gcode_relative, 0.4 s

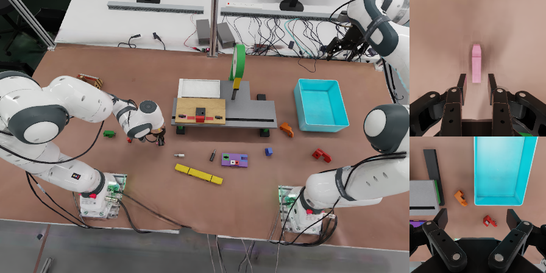R 549 -569 427, -8 -1 -100, 3 -100 0, 88. L 276 241 41, 0 1 -100, 97 25 0, 29. Camera -163 -22 1113, 41 2 -91, 7 -100 1

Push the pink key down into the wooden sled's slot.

T1 G91 G1 X0.0 Y0.0 Z0.0 A0.0 B0.0 C0.0 S87.6
T2 G91 G1 X-0.4 Y-0.1 Z-8.6 A0.0 B0.0 C0.0 S28.6
